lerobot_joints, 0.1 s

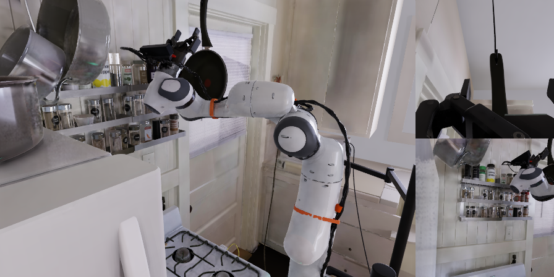R joints -1 -1 15 -91 -143 83 -101, 538 -36 958, 2 -60 80, -100 -2 1, 89. Camera -179 746 837, 60 -75 -28, -78 -62 0
{"j1.pos": -1.0, "j2.pos": -1.1, "j3.pos": 14.8, "j4.pos": -91.0, "j5.pos": -143.4, "j6.pos": 83.3, "j7.pos": -100.9, "grip.pos": 100}

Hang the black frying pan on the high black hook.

{"j1.pos": -1.0, "j2.pos": -2.3, "j3.pos": 14.8, "j4.pos": -92.3, "j5.pos": -142.7, "j6.pos": 82.1, "j7.pos": -102.6, "grip.pos": 100}
